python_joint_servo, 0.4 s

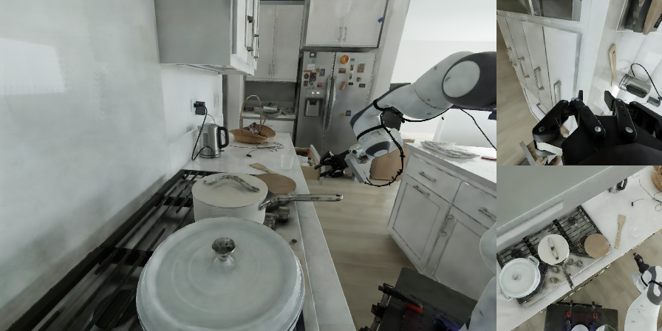R joints -38 19 -2 -114 80 139 -47, 598 -364 45, 77 21 -61, 48 44 76, 44. Camera 196 586 426, 63 -69 -35, -73 -68 3
arm.servo_j([-0.668, 0.340, -0.042, -1.990, 1.393, 2.418, -0.813])
arm.gripper.move(0.044)

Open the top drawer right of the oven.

arm.servo_j([-0.730, 0.558, -0.034, -1.799, 1.518, 2.346, -0.856])
